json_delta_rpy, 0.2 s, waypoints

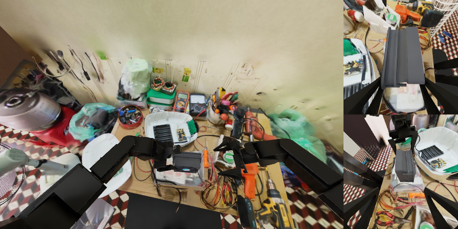R 334 -173 169, -7 84 -54, 97 -7 -23, 98. L 348 3 119, -9 -69 -72, -100 5 8, 70. Base. Camera 214 26 720, 53 -1 -85, 0 -100 1

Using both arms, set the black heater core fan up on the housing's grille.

{"right": {"position": {"x": -2.8, "y": 1.6, "z": -0.7}, "rotation": {"roll": 0.1, "pitch": 0.4, "yaw": 0.4}, "grip": 1.00}, "left": {"position": {"x": 0.8, "y": -7.1, "z": 1.5}, "rotation": {"roll": -0.4, "pitch": -0.3, "yaw": -0.7}, "grip": 0.28}}
